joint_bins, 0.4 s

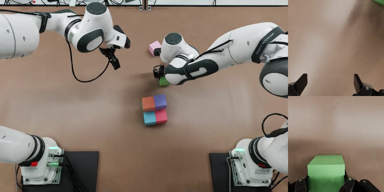R joints 32 29 12 -118 -10 147 44, 412 -105 38, 0 1 -100, 13 -99 -1, 58. L joints -16 8 -25 -124 6 131 12, 427 180 180, -1 0 -100, -84 -55 1, 89. Camera -86 7 1022, 36 1 -93, 1 -100 0

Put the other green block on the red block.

128 128 128 127 128 129 128 52 128 128 128 128 128 128 128 255
